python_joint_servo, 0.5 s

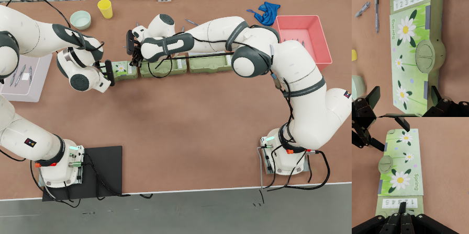R joints 41 59 17 -74 22 154 -63, 458 195 66, -3 57 -82, 100 5 -1, 0. L joints -32 9 6 -151 132 156 -68, 428 360 65, 64 4 -77, -77 -4 -64, 88. Camera -247 -3 1105, 35 -2 -94, -5 -100 0
right.servo_j([0.719, 1.021, 0.304, -1.294, 0.379, 2.693, -1.094])
right.gripper.move(0.000)
left.servo_j([-0.550, 0.162, 0.105, -2.634, 2.307, 2.730, -1.190])
left.gripper.move(0.088)

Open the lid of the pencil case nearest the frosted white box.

right.servo_j([0.720, 1.014, 0.303, -1.304, 0.380, 2.695, -1.093])
left.servo_j([-0.560, 0.162, 0.111, -2.630, 2.308, 2.732, -1.191])
left.gripper.move(0.089)
